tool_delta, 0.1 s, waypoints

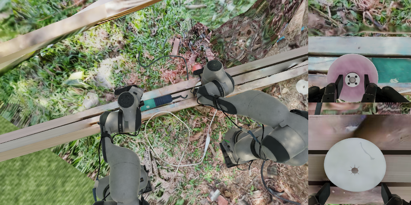R 304 1396 209, 7 97 -24, 96 0 28, 89. L -123 1316 120, -1 100 0, 96 1 29, 41. Camera 1507, 0 99 11, 100 0 0

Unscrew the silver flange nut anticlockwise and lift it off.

R500500501500501499500 L500499499501501500499
